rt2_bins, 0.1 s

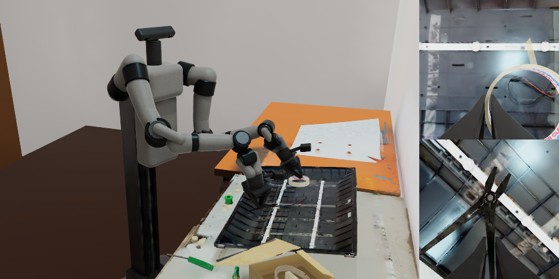R 539 23 96, 9 21 -97, 92 -38 0, 9. L 525 329 104, 56 26 -79, 43 -91 0, 5. Base. Camera 1289 -1102 839, -62 71 -34, 75 66 0

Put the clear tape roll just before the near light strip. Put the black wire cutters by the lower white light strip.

0 128 128 128 128 128 128 255 128 128 128 128 128 128 255 130 127 128
